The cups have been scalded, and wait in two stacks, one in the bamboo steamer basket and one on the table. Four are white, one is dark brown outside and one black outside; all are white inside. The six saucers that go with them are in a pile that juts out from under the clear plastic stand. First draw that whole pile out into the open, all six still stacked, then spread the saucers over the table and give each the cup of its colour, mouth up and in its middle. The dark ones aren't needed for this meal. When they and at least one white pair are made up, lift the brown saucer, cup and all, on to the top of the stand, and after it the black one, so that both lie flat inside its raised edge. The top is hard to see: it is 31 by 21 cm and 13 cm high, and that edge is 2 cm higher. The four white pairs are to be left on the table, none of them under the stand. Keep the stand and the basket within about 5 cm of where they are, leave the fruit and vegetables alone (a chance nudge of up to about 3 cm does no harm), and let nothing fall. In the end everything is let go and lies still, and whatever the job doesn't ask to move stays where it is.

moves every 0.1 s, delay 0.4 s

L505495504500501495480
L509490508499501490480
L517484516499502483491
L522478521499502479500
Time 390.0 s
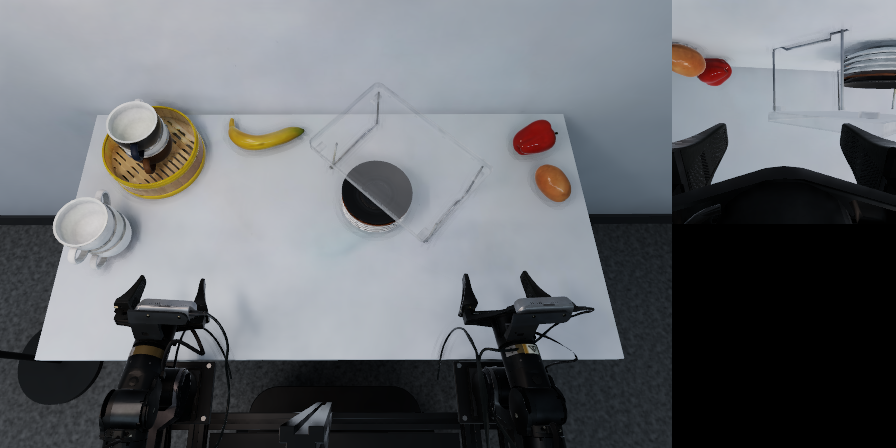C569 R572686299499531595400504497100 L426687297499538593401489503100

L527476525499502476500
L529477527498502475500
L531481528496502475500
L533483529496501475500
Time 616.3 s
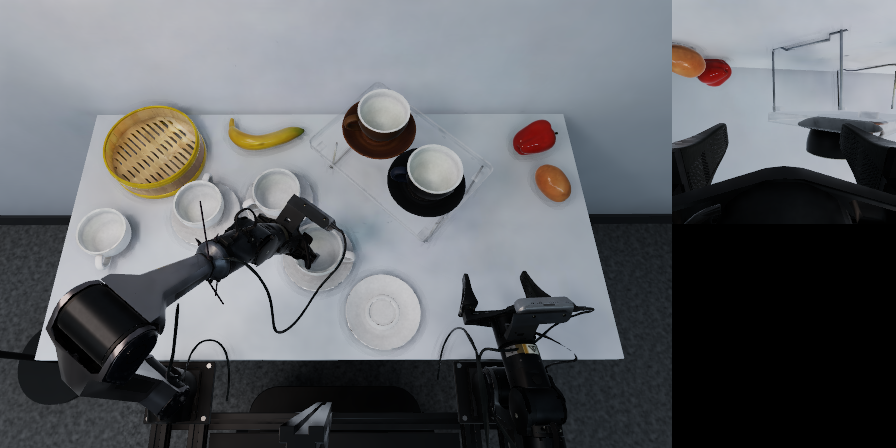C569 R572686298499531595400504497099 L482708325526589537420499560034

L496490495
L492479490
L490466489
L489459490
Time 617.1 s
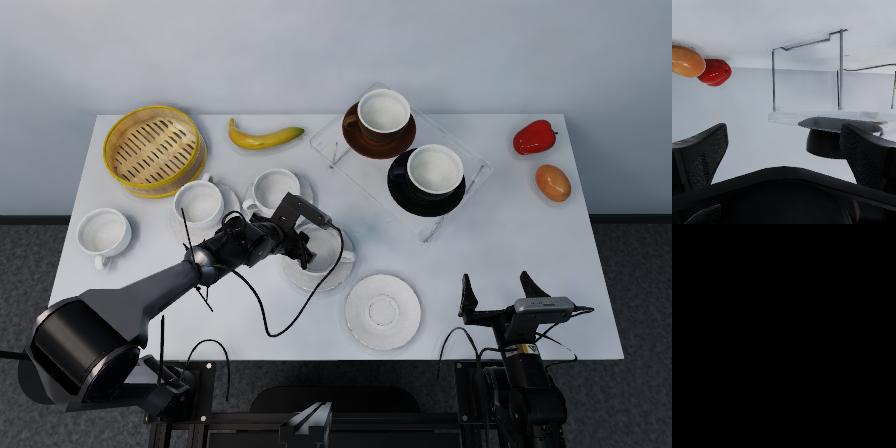C569 R572686298499531595400504497099 L480699323527589537420499559034

L457504496498488502500
L460505496498488501500
L459505496498486501500
L457505497498485501500
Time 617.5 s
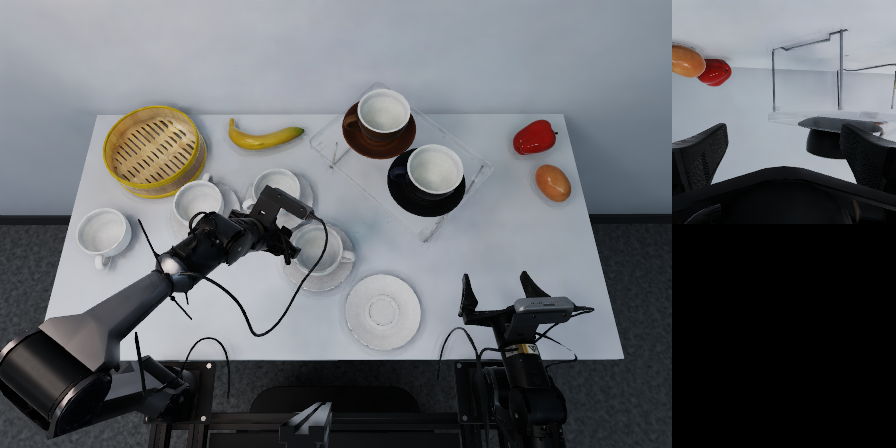C569 R572686298499531595400504497099 L470693323523589539414499551034

L461504497498486501500
L459504497498485501500
L457504496498484501500
L461505496498485500500
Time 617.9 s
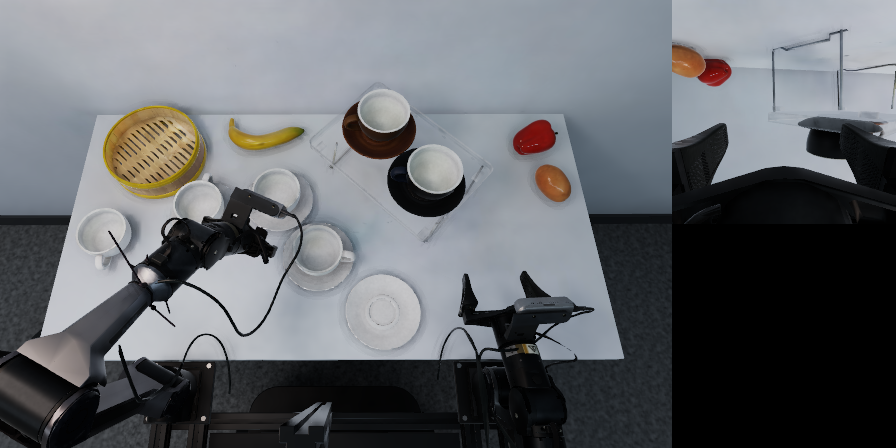C569 R572686298499531595400504497099 L457694322516590541407499538034

L460505495498485500500
L458505495498483501500
L465504496498486500500
L464504495498485500500
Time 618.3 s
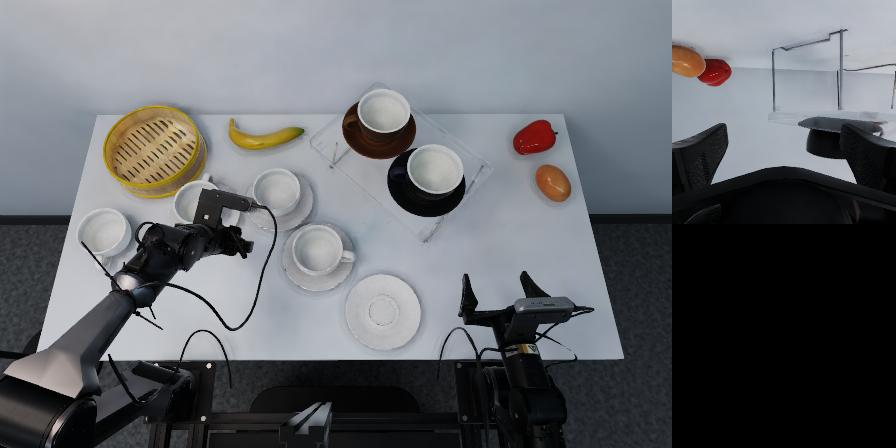C569 R572686298499531595400504497099 L444695322508590543402499521034

L460504495498483500500
L466504495498485500500
L465504495498485500500
L461505495498483500500
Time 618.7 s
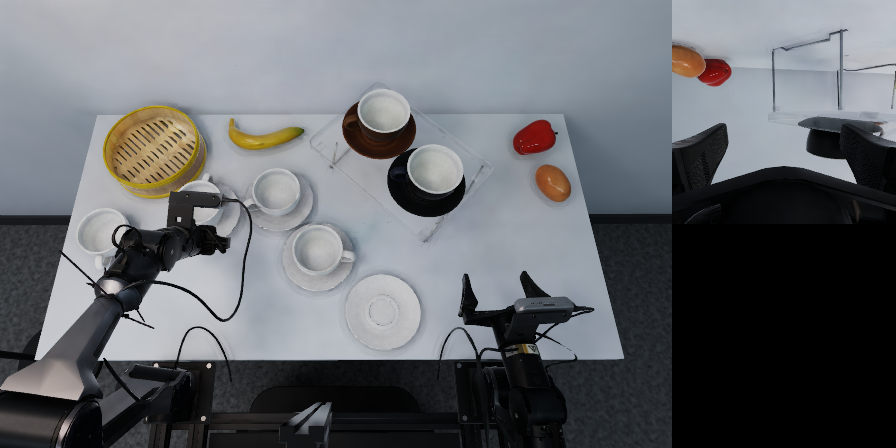C569 R572686298499531595400504497099 L432696322500590543400498504034

L466505495498485499500
L465506495497485499500
L461507495497484499500
L467507497497486499500
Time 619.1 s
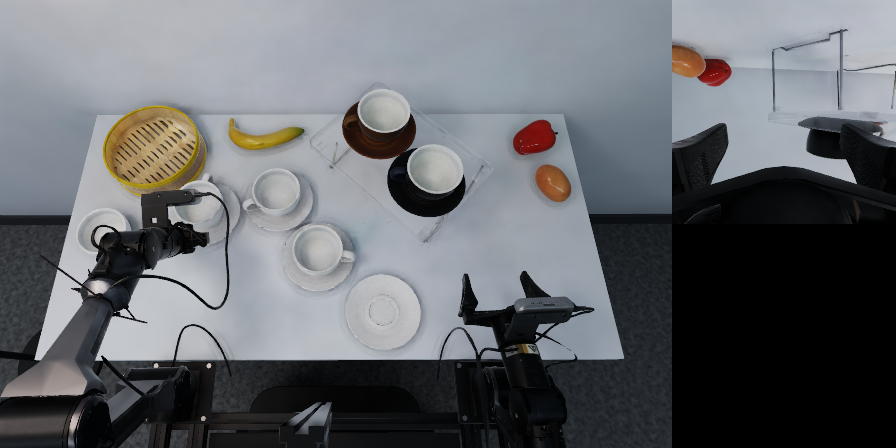C569 R572686298499531595400504497099 L420696321493590543401498486034

L465505498498485499500
L461504499499484499500
L463504499499485499500
L461504500499485499500
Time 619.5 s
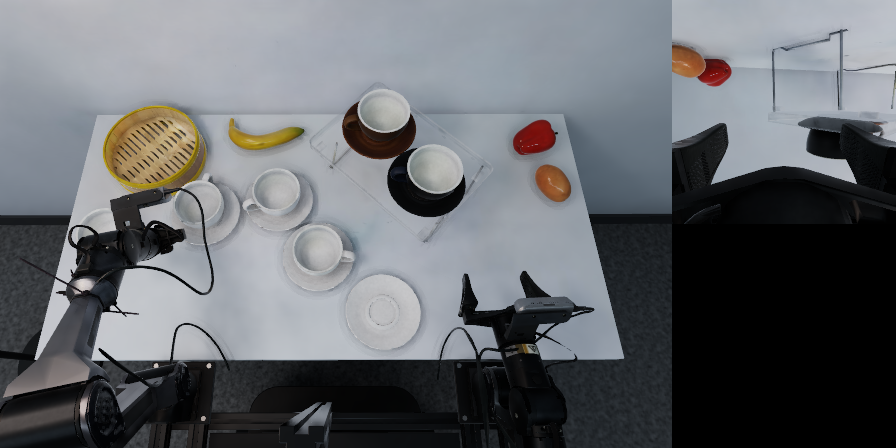C569 R572686298499531595400504497099 L408697319486591539405498470034

L459504500499484499500
L461504499500485499500
L461504499500486499500
L462504499499487499500
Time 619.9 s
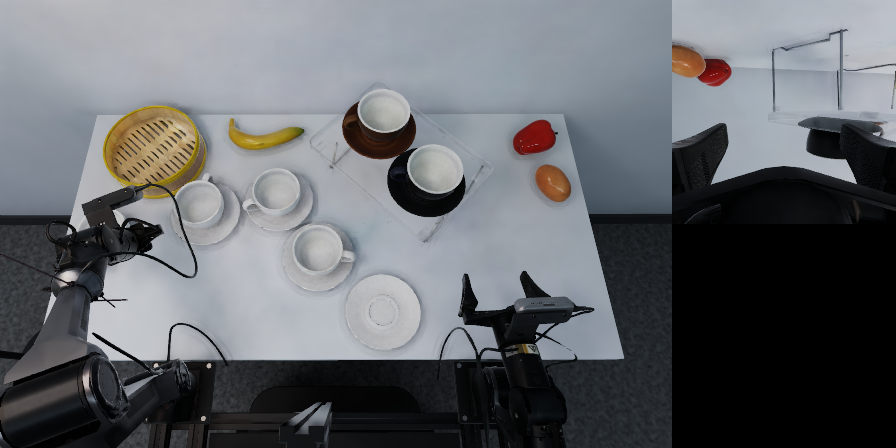C569 R572686298499531595400504497099 L397698319480592535411498455034

L465504499499488499500
L473503499499491499500
L478503498499493499500
L481504498499494499500
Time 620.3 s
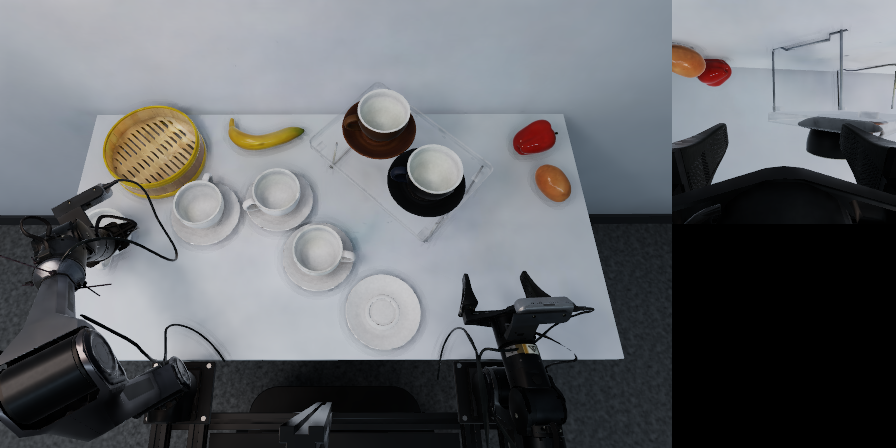C569 R572686298499531595400504497099 L384699318475592531419498441034

L483504498499494499500
L485504498499495499500
L486503498499496499500
L487503498499496499500
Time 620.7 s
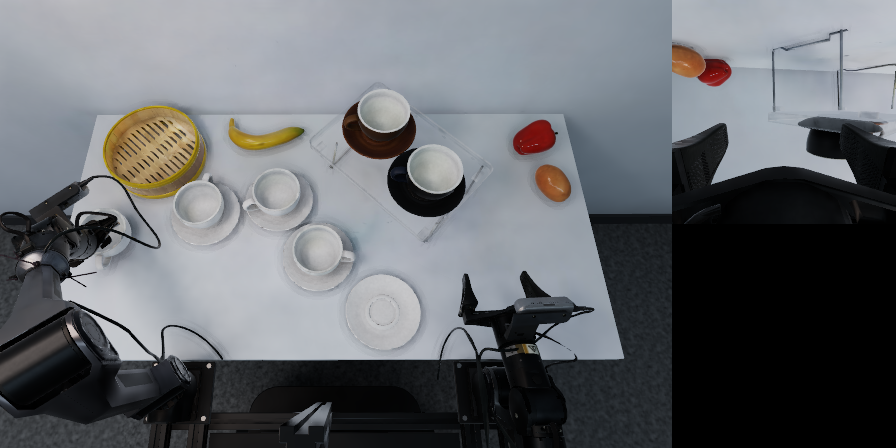C569 R572686298499531595400504497099 L377699318473592529425499434034

L488503498499497499500
L489504498499497499500
L491504498498497499500
L494504498
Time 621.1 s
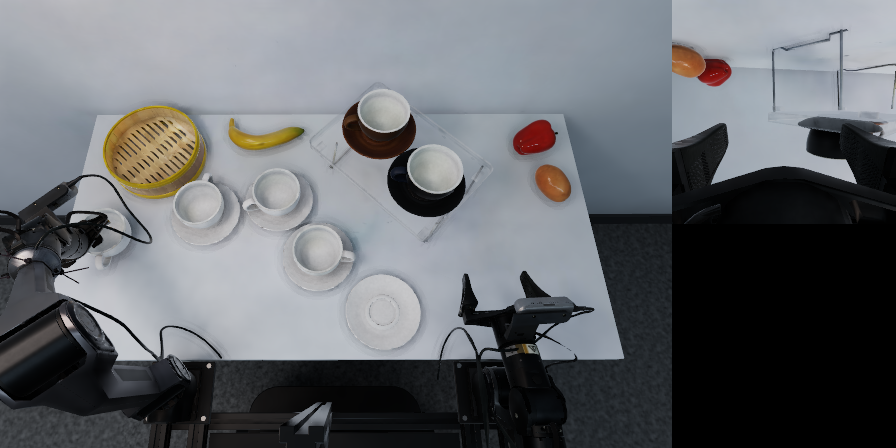C569 R572686298499531595400504497099 L373699318472592528428499431034

L496503498
L497503497
L497503497
L497503497
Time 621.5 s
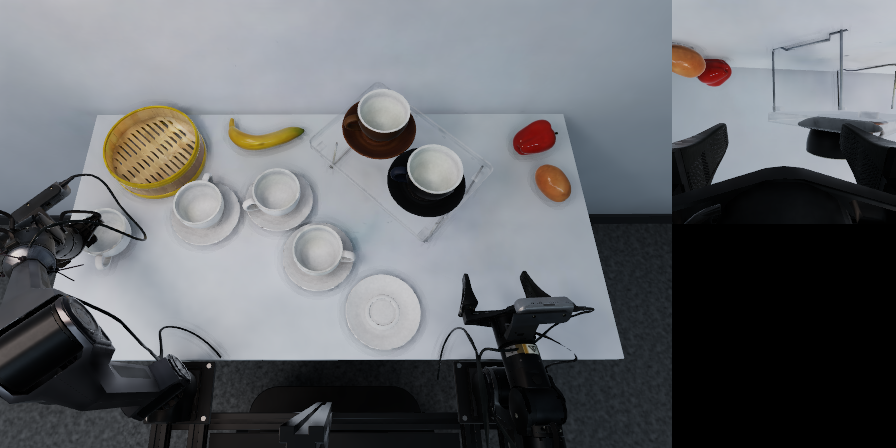C569 R572686298499531595400504497099 L370699319471592527430499429034

L498503498
L499502499
hold
hold
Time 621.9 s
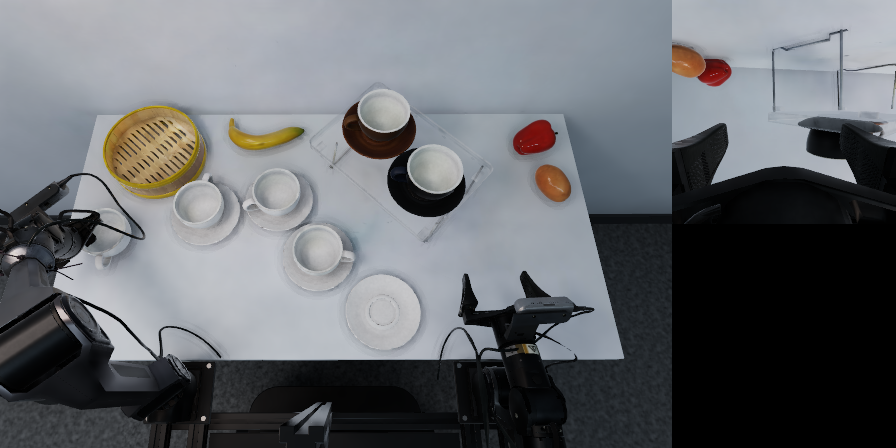C569 R572686298499531595400504497099 L370700318471592527430499428034

hold
hold
L498505501
L497511503
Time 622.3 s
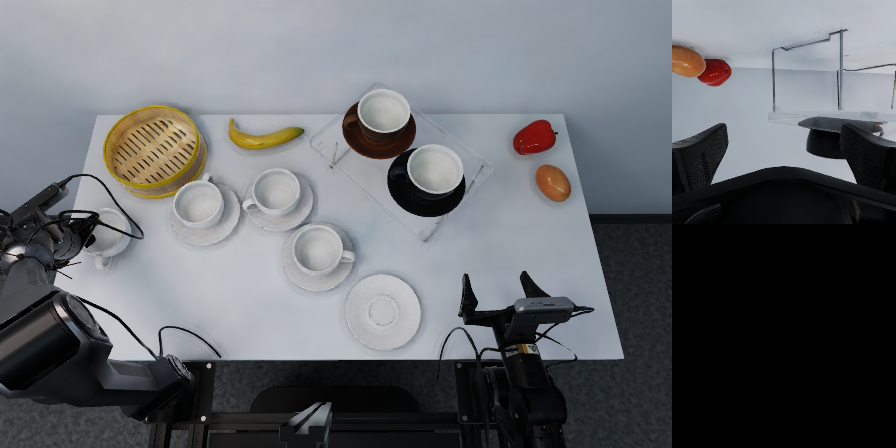C569 R572686298499531595400504497099 L370700318472592526430499428034

L495515505
L494515506
L495514505
L497510504502500500500
L498508503
L498509502
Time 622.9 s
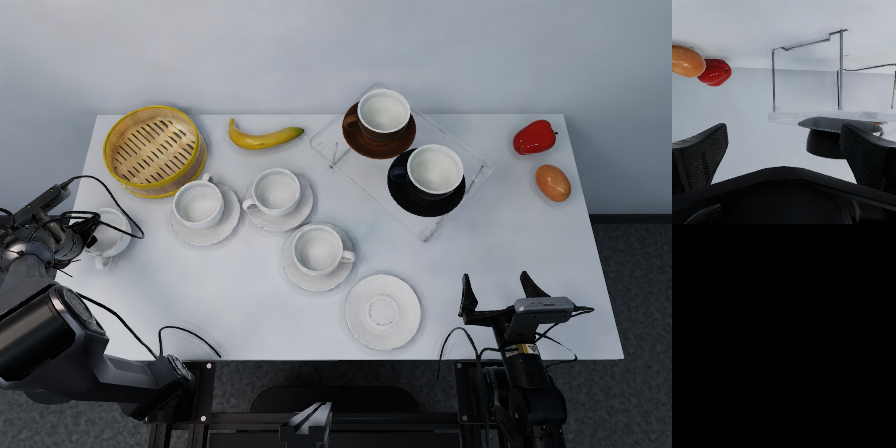C569 R572686298499531595400504497099 L369704319472593525431499428034

L499510502
L499510502
L499510502
L500508502
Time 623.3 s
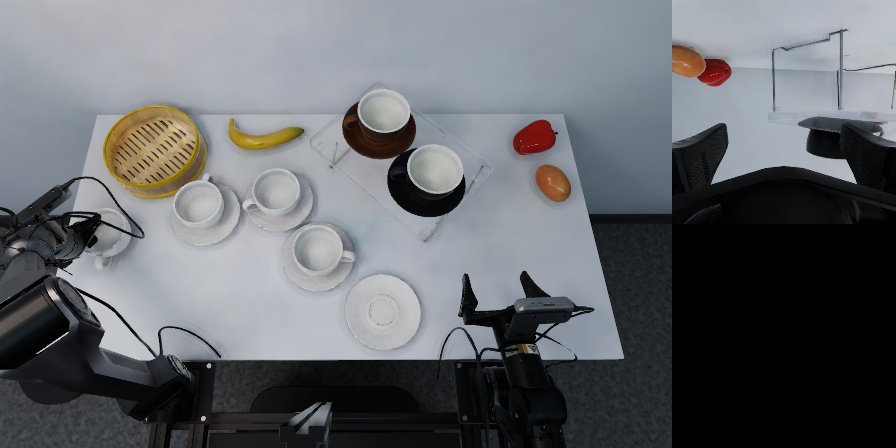C569 R572686298499531595400504497099 L367707320472593525431499428034

L501505501
L502503501
L502502500
L502502500
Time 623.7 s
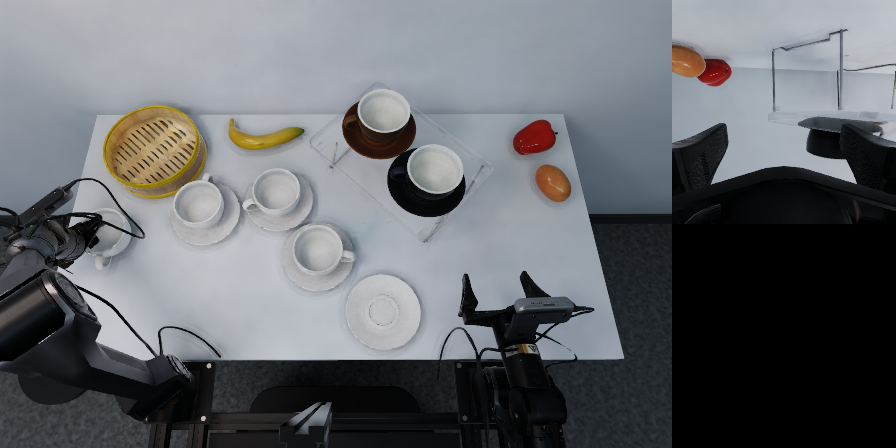C569 R572686298499531595400504497099 L366710321472593525431499428034

L502502500
L502502500
hold
hold
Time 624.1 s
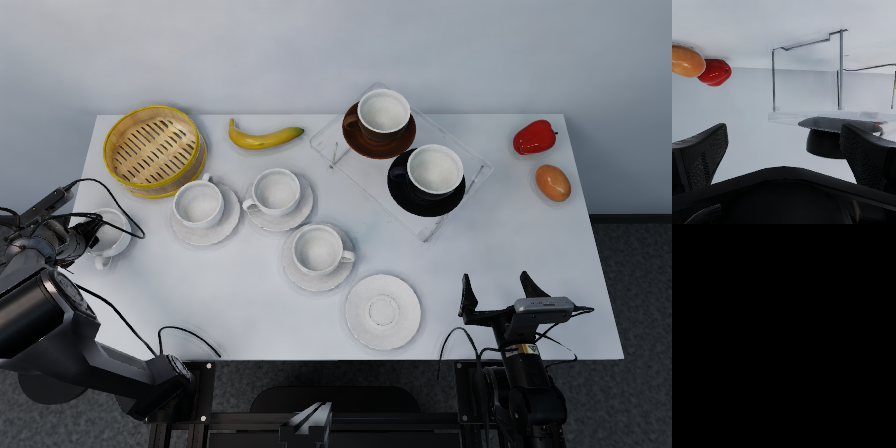C569 R572686298499531595400504497099 L366710321472593526431499428034

hold
hold
L500500501500501500466
L500500501499501500466
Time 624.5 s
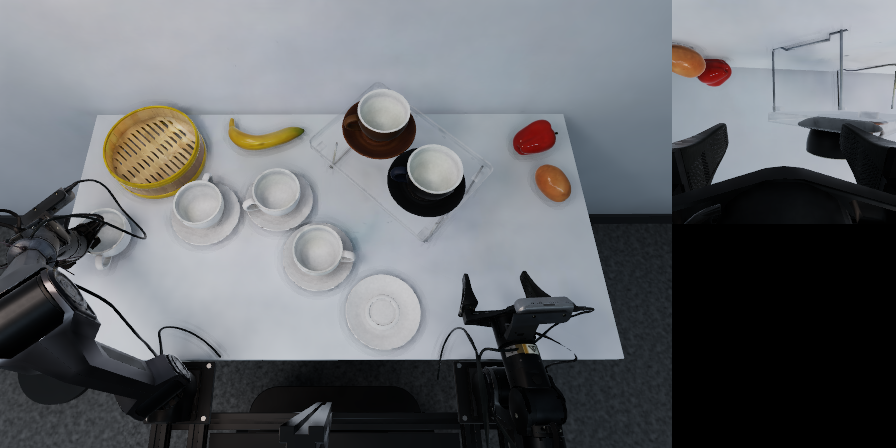C569 R572686298499531595400504497099 L366710321472592526431500428034

L500500500499501500482
L500499500500500500494
L500495501500500500494
L500491500500500500494
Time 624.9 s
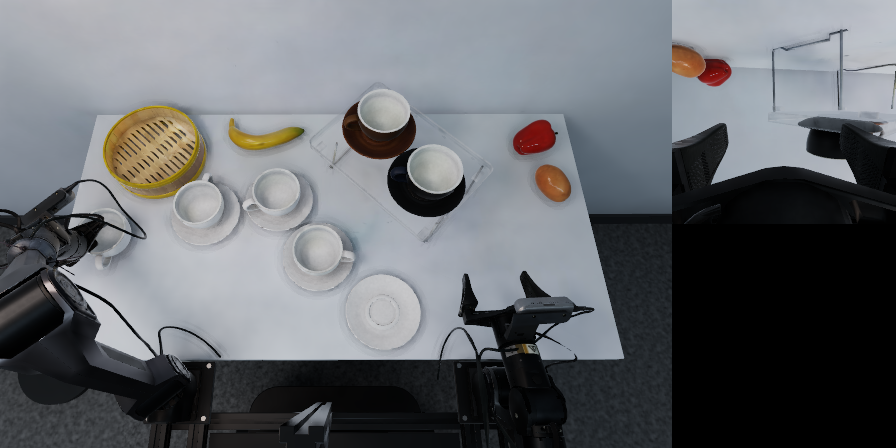C569 R572686298499531595400504497099 L367710321472592526430500428008

L500480500
L500471501
L498458502
L496448504503499503494
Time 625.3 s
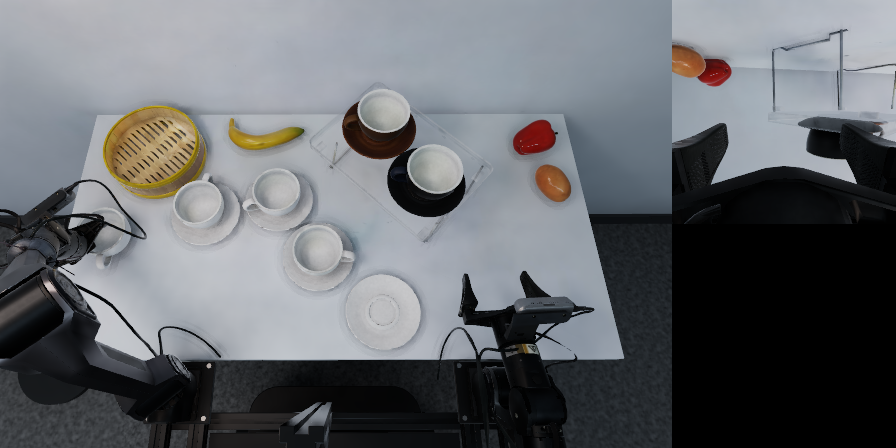C569 R572686298499531595400504497099 L367710321473593526430499428008

L495459504503499503494
L495473503503499503494
L495484502502499503494
L495487502502499503494
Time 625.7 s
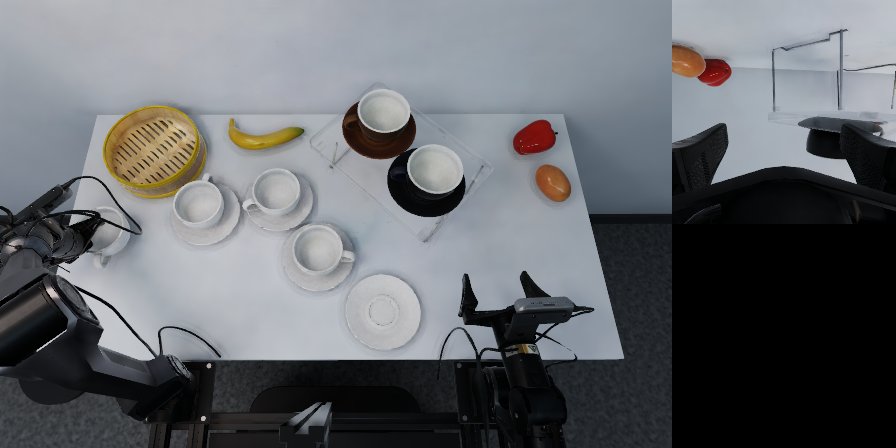C569 R572686298499531595400504497099 L368703320475594524430500429008

L494486502503499503494
L494486503503499503494
L495488503503499503494
L497492502
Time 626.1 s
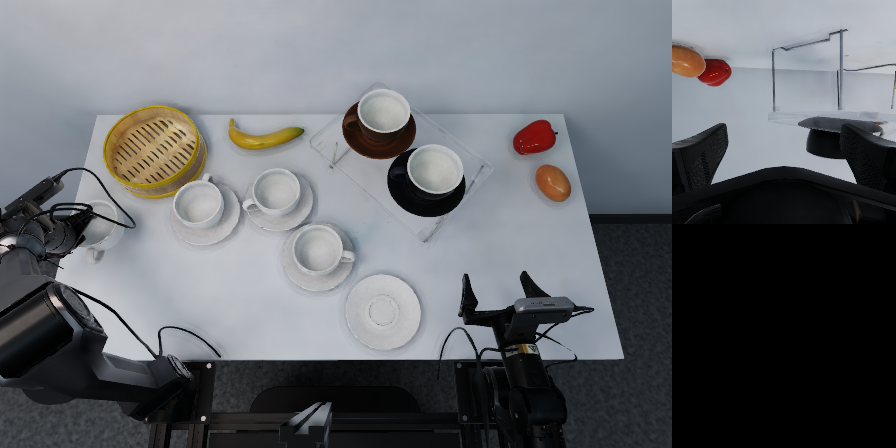C569 R572686298499531595400504497099 L368700320475594523430499428008

L498496501
L499498501
hold
hold
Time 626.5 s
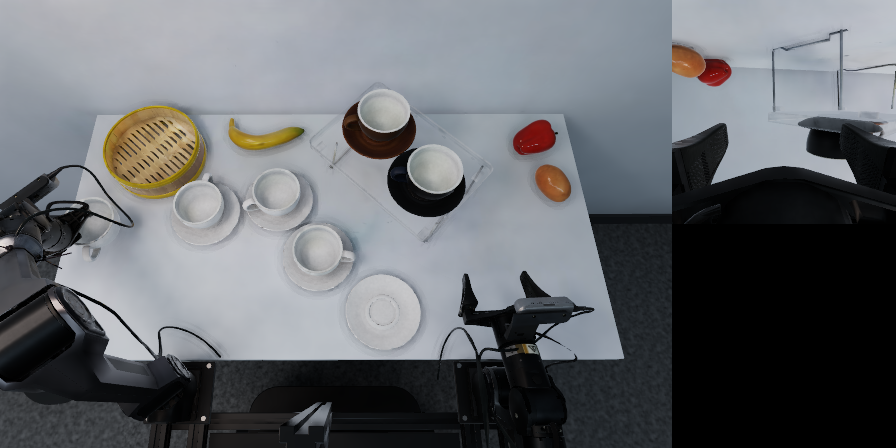C569 R572686298499531595400504497099 L367697321473593525431499428008

hold
L510499499498502502494
L520499497497503503494
L534500495497507502494
L543502493498510500494
L547502493498512500494
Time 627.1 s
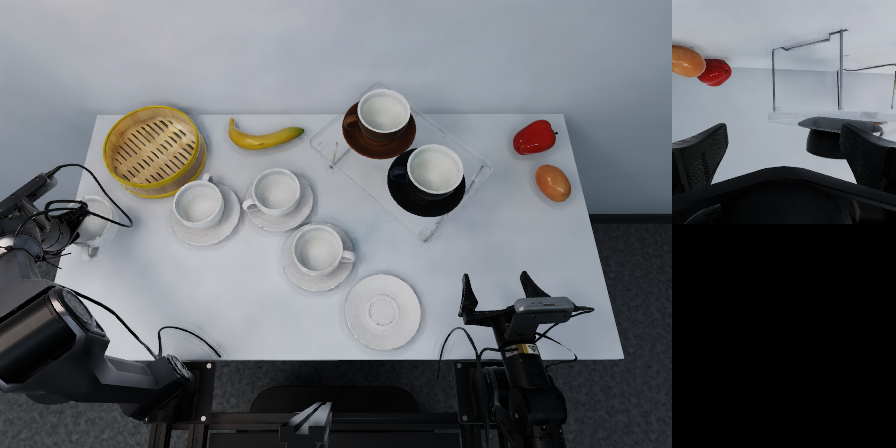C569 R572686298499531595400504497099 L367696321472593525431499428008

L535503495499509499494
L535502495499510499494
L539502493498512499494
L546502492498515499494
